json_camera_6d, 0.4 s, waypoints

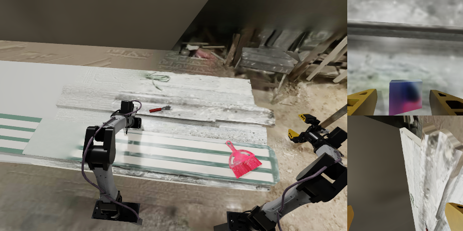R 631 42 936, -27 -59 76, -16 81 57, 90. L -243 44 1091, 1 10 99, 100 6 -2, 51. Camera 951, 1 -56 -83
{"right": {"position": [0.631, 0.042, 0.936], "rotation": [0.950, -0.026, 0.311, -0.163, 0.809, 0.565], "gripper": 0.090}, "left": {"position": [-0.243, 0.044, 1.091], "rotation": [0.065, -0.992, 0.104, 0.998, 0.063, -0.019], "gripper": 0.051}}

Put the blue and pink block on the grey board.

{"right": {"position": [0.629, 0.059, 0.961], "rotation": [0.947, -0.062, 0.314, -0.126, 0.830, 0.543], "gripper": 0.090}, "left": {"position": [-0.242, 0.059, 1.110], "rotation": [0.060, -0.989, 0.138, 0.998, 0.057, -0.021], "gripper": 0.050}}
